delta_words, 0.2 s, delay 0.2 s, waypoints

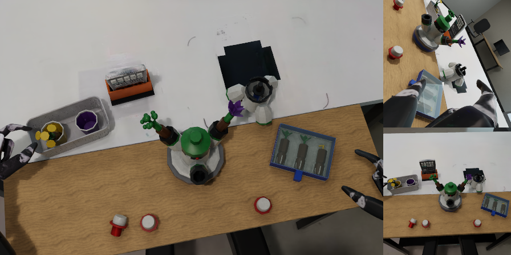R 314 819 206, -81 33 50, 11 -74 67, 76, tips 1 79 171, 1 167 178, -12 94 122, -29 102 125, -46 105 121. L -348 881 303, 79 40 47, -38 -29 88, 27, tips -2 106 158, -3 158 162, 11 110 106, 31 106 108, 49 108 108. Camera 1005, 0 94 35, 100 0 0

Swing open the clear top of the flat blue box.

R down 16 tipaway 3 tipright 9 open 5t500500500i500499500 L right 3 up 14 near 30 tipaway 2 ccw 2 tipright 2 open 5t500501500r500500500
